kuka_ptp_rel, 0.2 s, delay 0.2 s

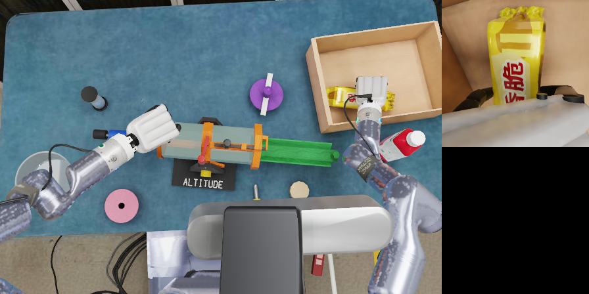R joints 58 -84 -2 -58 -2 39 -48, 538 -421 44, 3 1 -100, 99 -13 3, 56, tips -32 68 151, -33 136 148, -39 82 102, -49 85 83, -67 89 77. L joints -64 -47 -6 -108 84 30 24, 416 144 225, 1 0 -100, 40 -92 0, 22, tips 38 82 140, 43 120 138, 48 81 97, 58 84 76, 74 85 68. Camera 220 1 1124, 17 0 -99, -3 -100 0

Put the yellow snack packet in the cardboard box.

R: PTP_REL {A1 0.03, A2 -0.05, A3 0.01, A4 0.16, A5 0.02, A6 -0.02, A7 -0.01}
R: GRIP(86.4)
R: SET_thumb({thumb_x -0.2, thumb_y -6.5, thumb_z 1.8})
R: SET_index({index_x 0.4, index_y 7.2, index_z 0.0})
L: GRIP(9.3)
